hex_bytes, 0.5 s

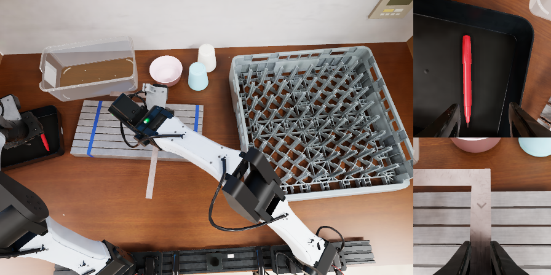R -143 684 348, -1 77 64, 100 6 -5, 17. L -528 690 300, -21 88 43, 86 -4 50, 40. Camera 795, 0 93 37, 100 0 0

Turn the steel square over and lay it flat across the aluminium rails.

7CA7F384E811810809FFF7FA7848A28117FB80F8FB
